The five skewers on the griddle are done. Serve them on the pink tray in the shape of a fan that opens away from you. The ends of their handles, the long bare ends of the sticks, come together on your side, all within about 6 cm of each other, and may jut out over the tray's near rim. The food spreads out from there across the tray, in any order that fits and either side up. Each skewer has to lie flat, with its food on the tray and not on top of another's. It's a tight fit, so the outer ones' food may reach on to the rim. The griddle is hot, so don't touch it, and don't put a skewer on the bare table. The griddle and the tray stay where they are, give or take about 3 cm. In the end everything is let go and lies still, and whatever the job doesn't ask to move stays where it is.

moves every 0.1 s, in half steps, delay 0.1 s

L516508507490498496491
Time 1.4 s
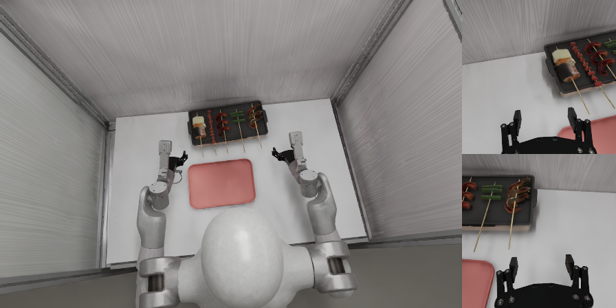C570 R552783357481562576597501524071e590768236 L441779350502558581600501496071e429769225

L531516513480494489491
L557528527473492483478
L569542531465490478482e479488599
L569562529455490480473e479482611
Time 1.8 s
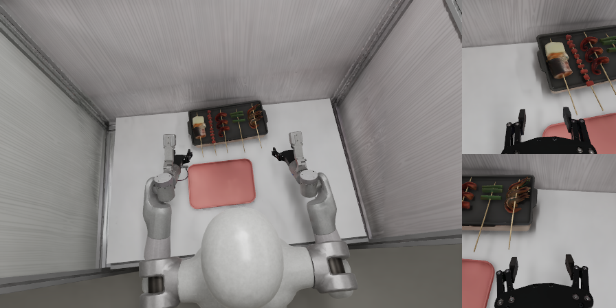C570 R552783357481562576597501524071e590768236 L448783352505569573600492501053e434770235

L575574531449490478481e516486619
L569568531453490480483e537488608
L563552529463492482492e538486586
L541528522481494487500
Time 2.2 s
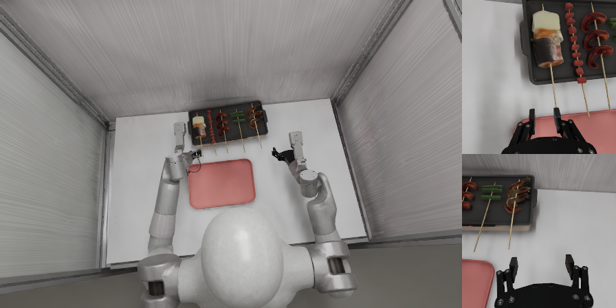C570 R552783357481562576597501524071e590768236 L461797357512586549597480513027e436768252

L523518515488496493500
L514508507492498496500e491490520
L506500504e484492509
L492500502
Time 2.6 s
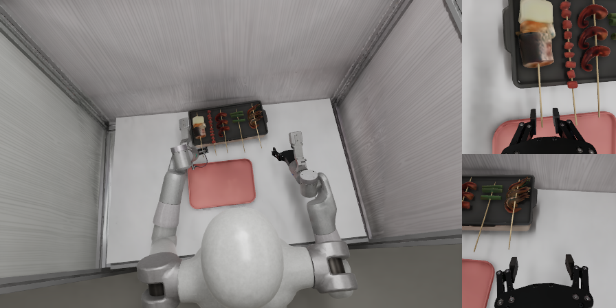C570 R552783357481562576597501524071e590768236 L466800359516589542595475517025e438766259

hold
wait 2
L500520510
L499542518
L499540514500500500489e466486508
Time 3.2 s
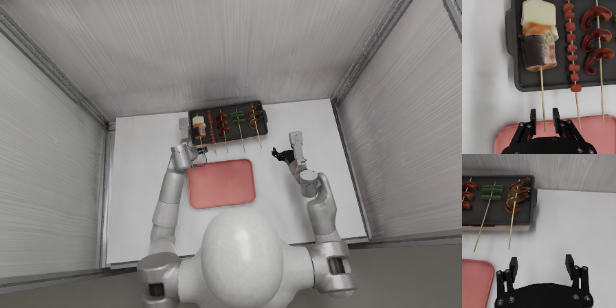C570 R552783357481562576597501524071e590768236 L466803361515589543596476517025e436765260

L502528510500500502489e457482512
L496514508500502504479
L500504502500502500484
L498500500500500500493
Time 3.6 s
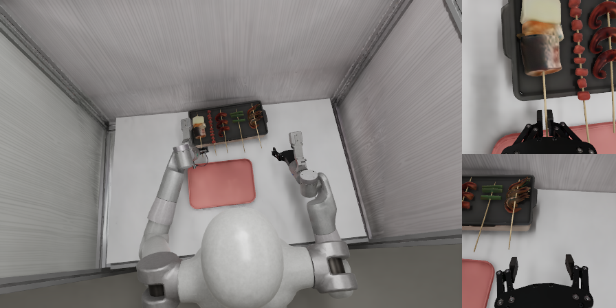C570 R552783357481562576597501524071e590768236 L466808363515589542596476516005e432763261

hold
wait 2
L500486500
L500474500
L505454484
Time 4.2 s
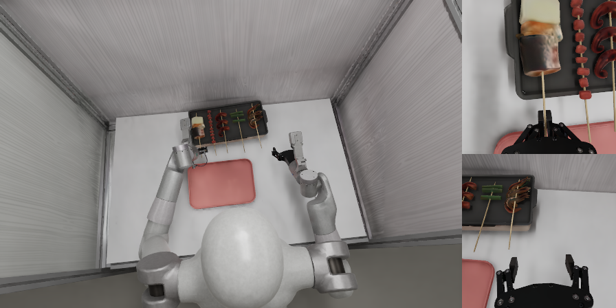C570 R552783357481562576597501524071e590768236 L465806362514590542596477517003e431763261

L508440464e460488490
L507462474e460486494
L492490496
hold
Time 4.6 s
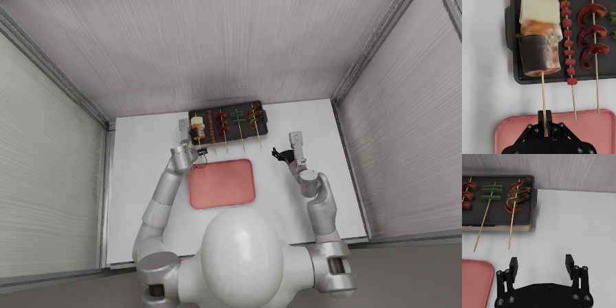C570 R552783357481562576597501524071e590768236 L466798357515589542596476517003e426762260

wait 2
L511488474
L522478449498502500497
L540478412496504498497e394440493
L539476392496506504497e382418499
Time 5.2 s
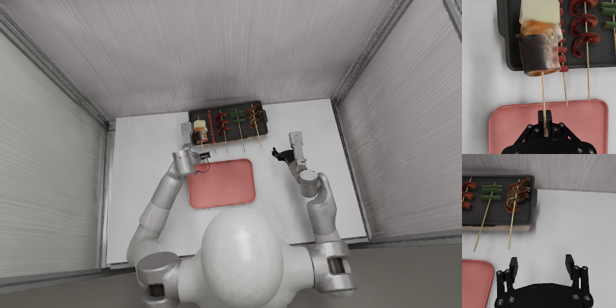C570 R552783357481562576597501524071e590768236 L471795350517590541595474517003e421759259

L544486382496508506497
L550492382496508502497
L552504378496508500497
L552512380496508502497e469456513
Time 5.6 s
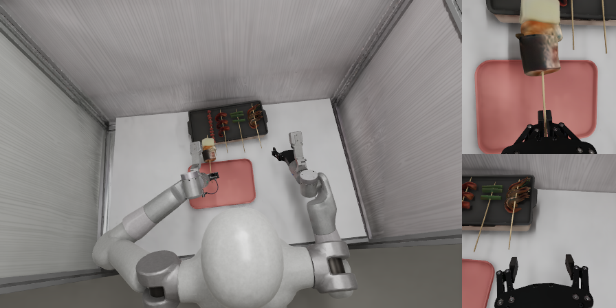C570 R552783357481562576597501524071e590768236 L481793326517591537596476515003e405747258

L552532382494508502497e488480509
L547544390496508500497
L534564419494504498497
L522576451494504498497e506512492
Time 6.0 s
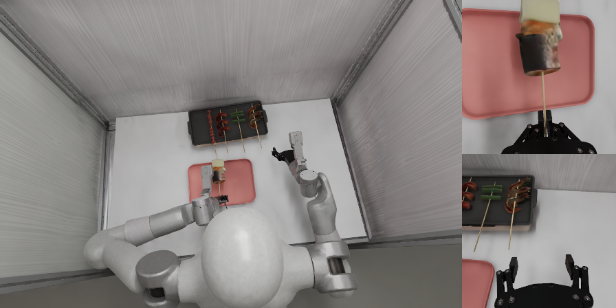C570 R552783357481562576597501524071e590768236 L490800304518592535597476511003e402744258

L505562488e502498504
L494544508
L493520512
L496508502
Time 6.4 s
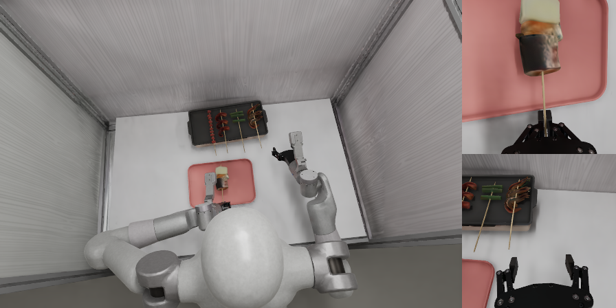C570 R552783357481562576597501524071e590768236 L491811302519592533596476511003e403745257

hold
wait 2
L498512498498502500497
L496522498
L496526500
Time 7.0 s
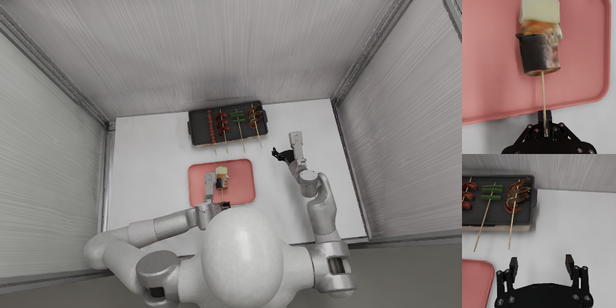C570 R552783357481562576597501524071e590768236 L491813302520592532597476510003e402745256

L498524498
L500514498498500500514
L504506498498500500509e501494514
L504500500500500500506e501494516
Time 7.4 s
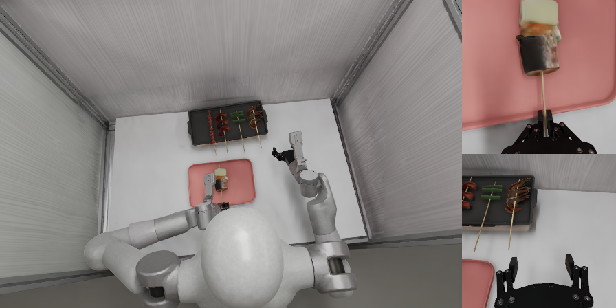C570 R552783357481562576597501524071e590768236 L490817302519593532597476511008e402745256

hold
hold
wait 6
L500484500
L500466500
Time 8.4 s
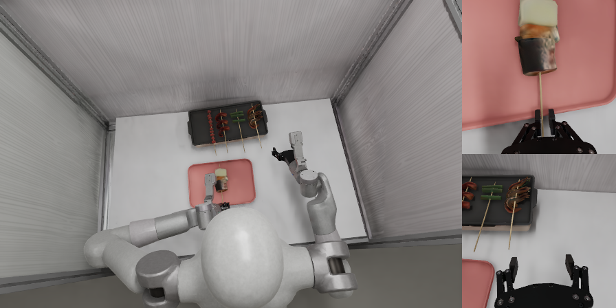C570 R552783357481562576597501524071e590768236 L491816302519593532597476510012e402744258

L494476534
L487494563502496498500
L477492601506494496504
L474484623506494496500
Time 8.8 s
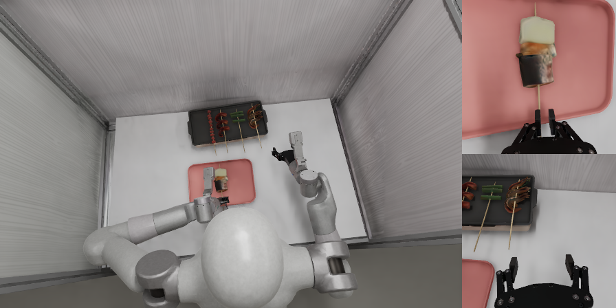C570 R552783357481562576597501524071e590768236 L489813310520593532596475511012e402742261

L470470637506492496507
L474460633506492496505
L474456631508492496506
L476454629506492496500
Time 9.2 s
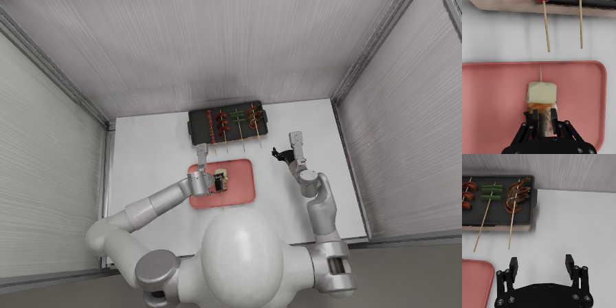C570 R552783357481562576597501524071e590768236 L484807335522591536595472514019e404739268

L477460611504494496500
L482466595506494496500
L485480567504496498500
L490486548
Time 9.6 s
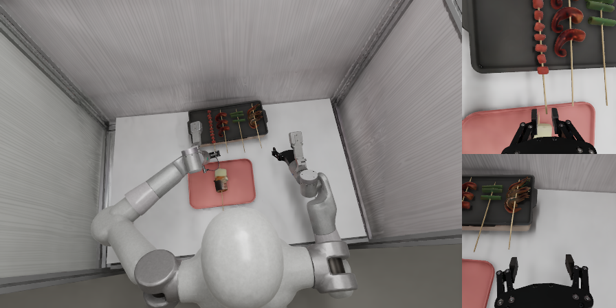C570 R552783357481562576597501524071e590768236 L480800356522589540594469517022e408736275

L495492524
L498496510e504508498
Le502510494
hold
